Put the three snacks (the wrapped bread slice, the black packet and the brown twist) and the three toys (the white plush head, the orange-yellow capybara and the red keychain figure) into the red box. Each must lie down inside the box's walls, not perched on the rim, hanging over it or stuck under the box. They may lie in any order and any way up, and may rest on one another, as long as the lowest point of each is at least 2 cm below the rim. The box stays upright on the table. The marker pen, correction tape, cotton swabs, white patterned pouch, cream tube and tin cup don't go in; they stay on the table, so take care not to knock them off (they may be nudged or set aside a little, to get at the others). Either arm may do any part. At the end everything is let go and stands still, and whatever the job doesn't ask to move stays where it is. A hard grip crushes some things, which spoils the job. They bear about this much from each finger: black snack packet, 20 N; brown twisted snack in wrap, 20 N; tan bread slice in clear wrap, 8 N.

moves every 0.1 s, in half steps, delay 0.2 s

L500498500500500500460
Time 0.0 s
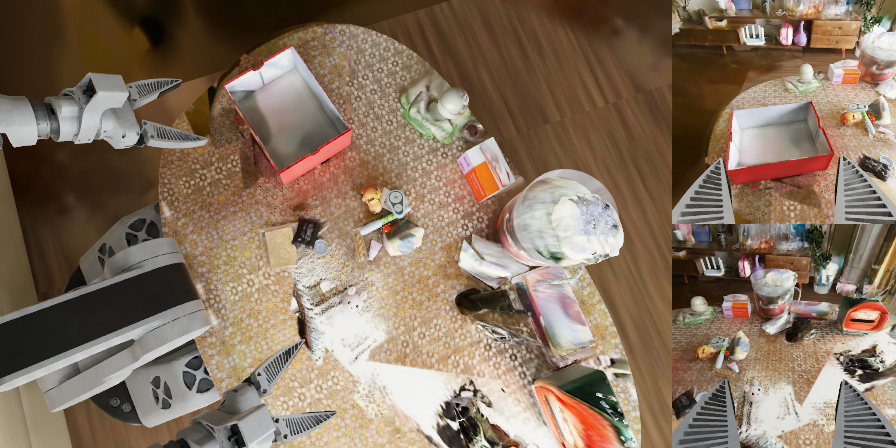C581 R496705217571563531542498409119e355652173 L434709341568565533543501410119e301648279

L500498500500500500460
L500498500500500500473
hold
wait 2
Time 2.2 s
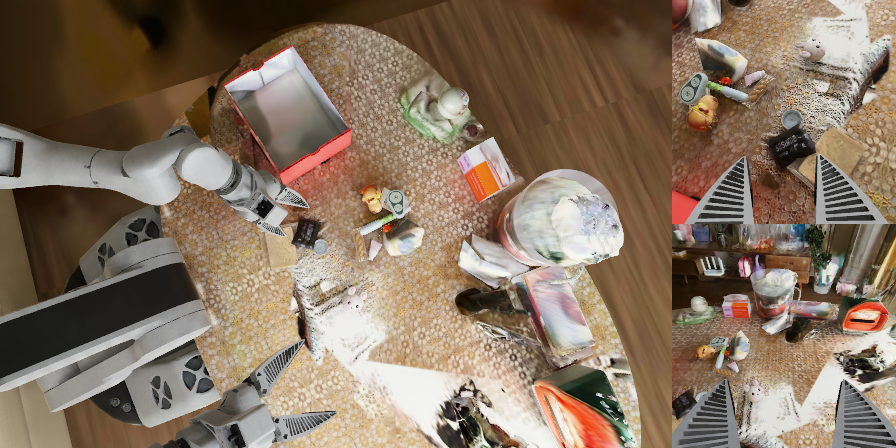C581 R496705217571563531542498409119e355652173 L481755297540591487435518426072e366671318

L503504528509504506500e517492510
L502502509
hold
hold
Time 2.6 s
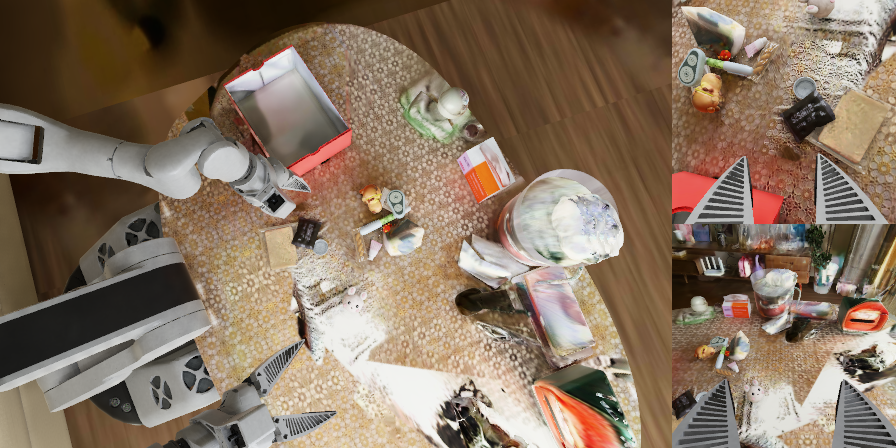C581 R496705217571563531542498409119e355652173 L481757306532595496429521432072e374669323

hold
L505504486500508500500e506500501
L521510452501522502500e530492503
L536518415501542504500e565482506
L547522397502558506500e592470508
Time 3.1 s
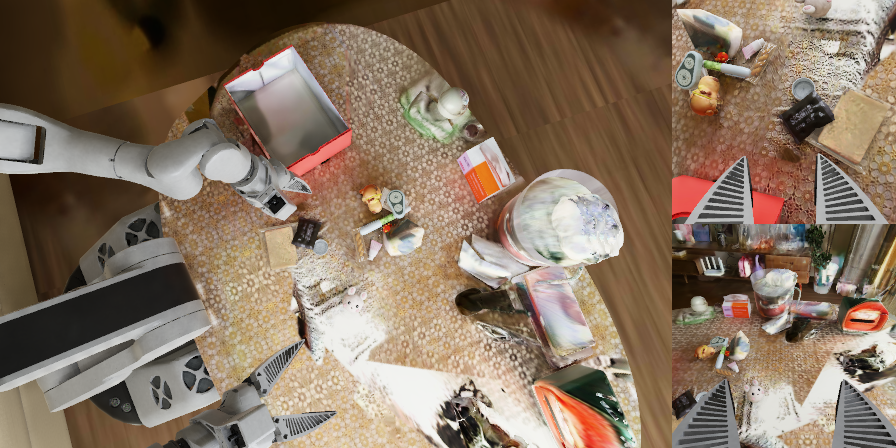C581 R496705217571563531542498409119e355652173 L481758304531595495426521436072e377668323

L543526405506566508500e610454510
L531528431511570512500e617440509
L523524478515568514500e619428508
L517518522518562514500e609420505
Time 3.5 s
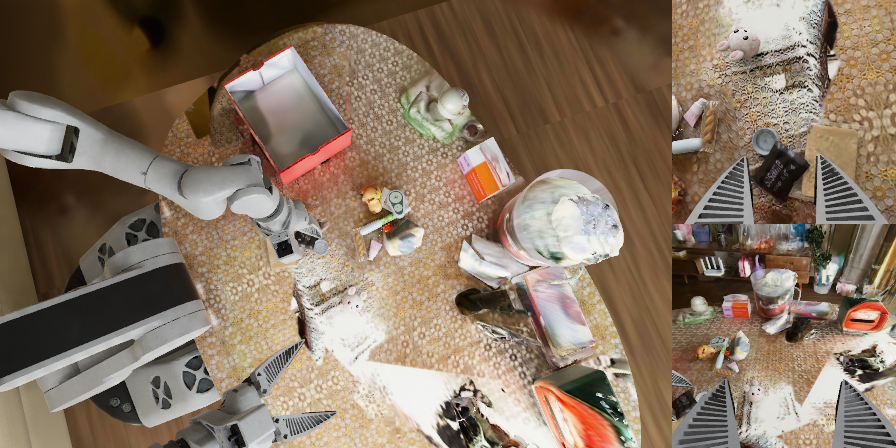C581 R496705217571563531542498409119e355652173 L486766282520597486405516474072e394661324

L515510564522552513500e595418503
L517498585521538512500e577426499
L520486583516526508500e556440501
L516486558511514504500e533460500
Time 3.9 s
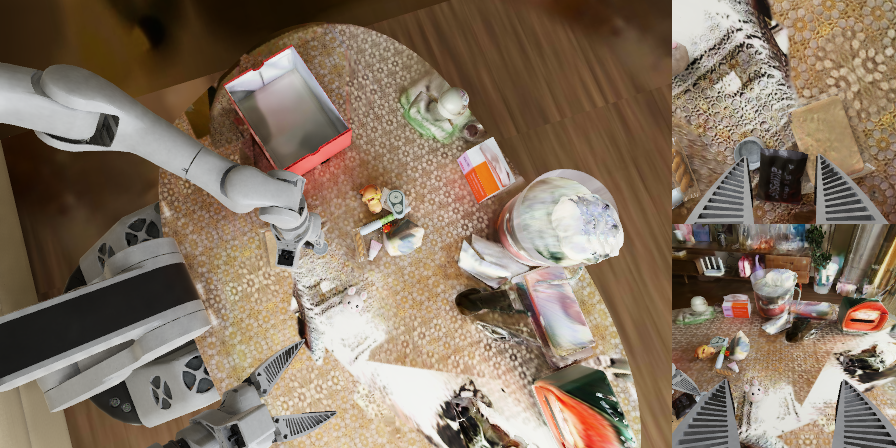C581 R496705217571563531542498409119e355652173 L485772287504600494402504517072e414648325

L511490524504506502500e516482498
L507496502
L500498497
L502498496
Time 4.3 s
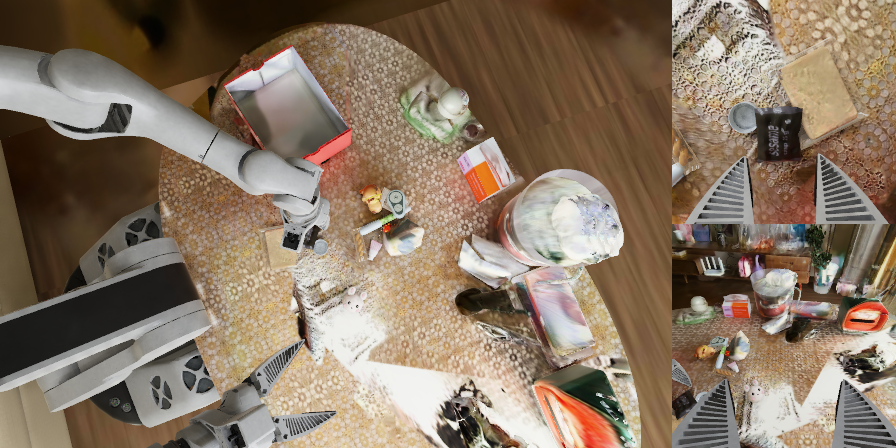C581 R496705217571563531542498409119e355652173 L487770297500600501404500527072e420640325

L502498496
L500498497
hold
hold
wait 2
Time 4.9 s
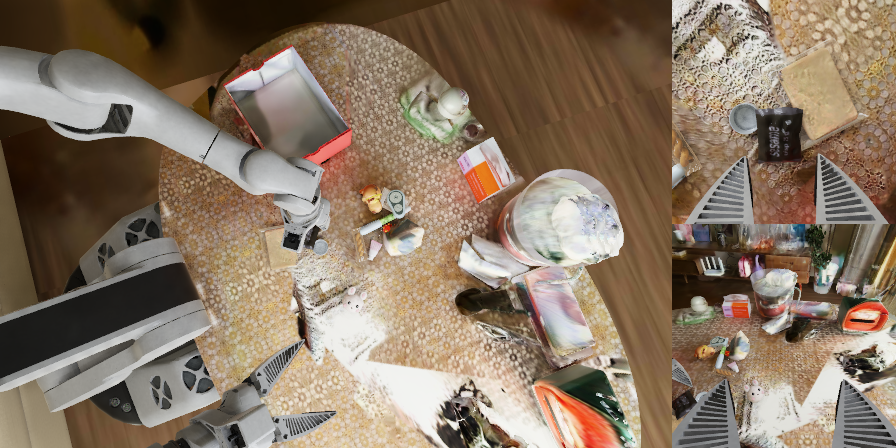C581 R496705217571563531542498409119e355652173 L487770296500600500404500527072e421641324

L500520497506500498500e504508479
L500554497519500496500e514518439
L503560498525502494500e516520425
L501530492512502496500e509512456
L501506494
hold
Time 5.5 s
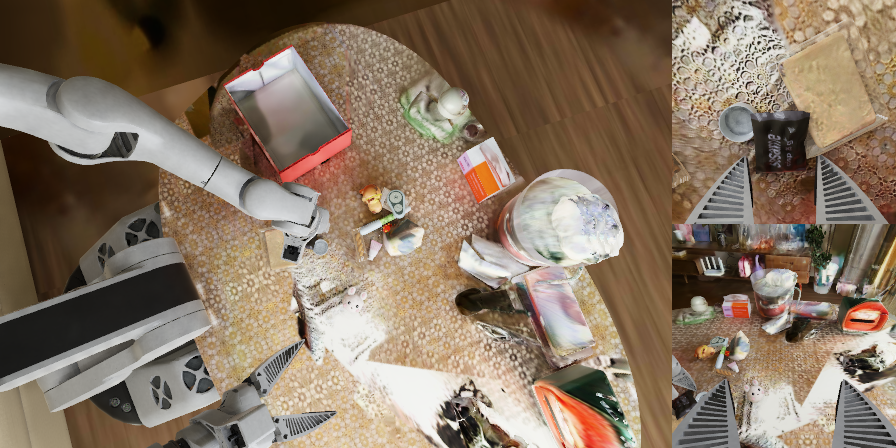C581 R496705217571563531542498409119e355652173 L488778296503599511404500528072e423643316

hold
L500502503
L500502503
hold
hold
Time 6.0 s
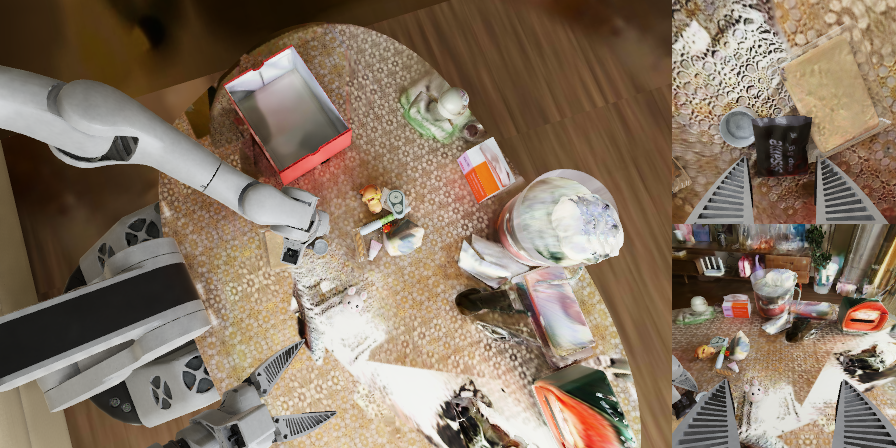C581 R496705217571563531542498409119e355652173 L488778296503599511404500528072e423643315

L500502500502500499474
L500502500502500499474
L500500500500500500491
hold
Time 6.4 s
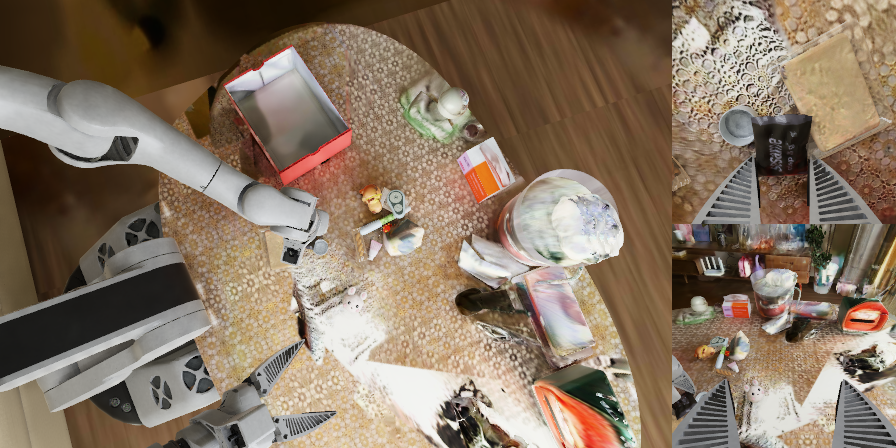C581 R496705217571563531542498409119e355652173 L488778296503599512404500528052e423643315

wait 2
L499480506
L497462510
L492432536502484499500
L486410558502470499500
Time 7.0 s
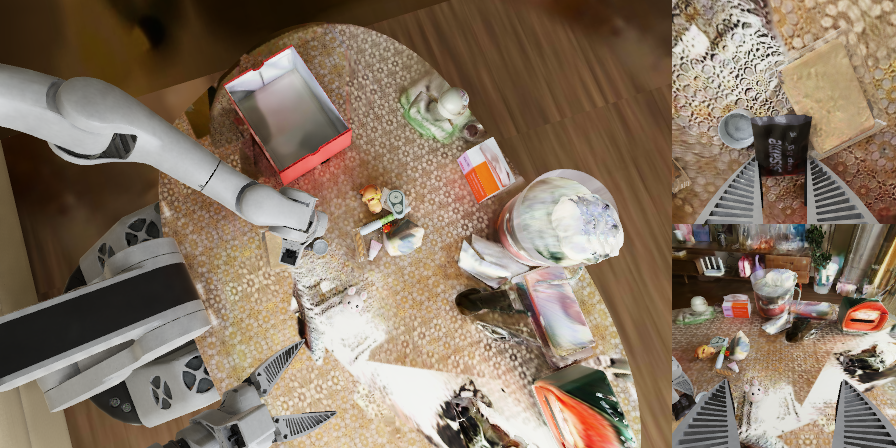C581 R496705217571563531542498409119e355652173 L487776295503599511404500528049e422643318

L482406576502466499500e481458587
L479412581502464499500e486446581
L484408588502462499500
L479412586502464499500
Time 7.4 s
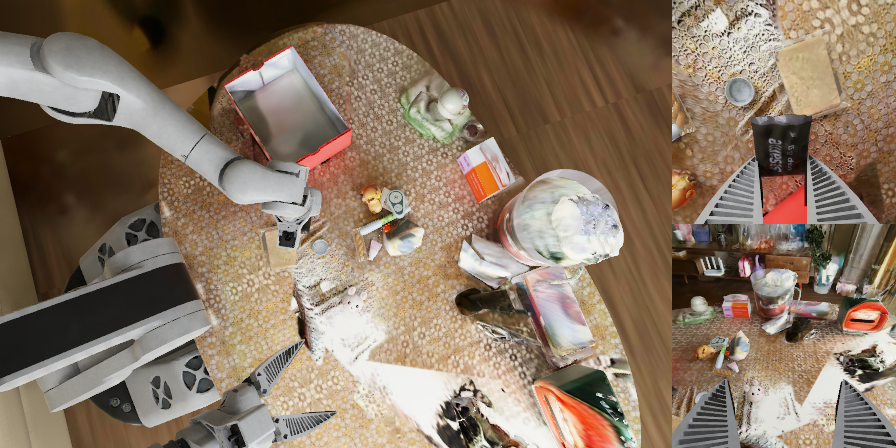C581 R496705217571563531542498409119e355652173 L483760305501599512400500510049e417638332

L478414587502464499500
L480412590502464499500
L480412590502464499500e483416553
L478412590502464499500
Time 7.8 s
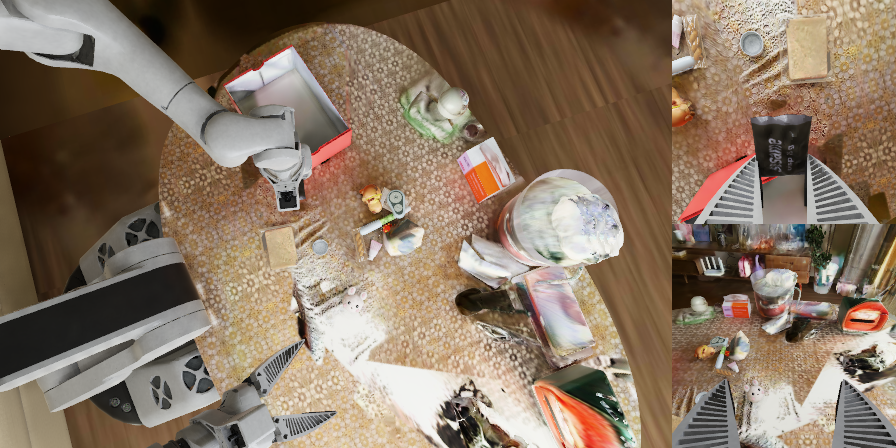C581 R496705217571563531542498409119e355652173 L478743320498599512401500485049e414625345

L495442559503478498500
L498480521500492500500
L496498498
hold
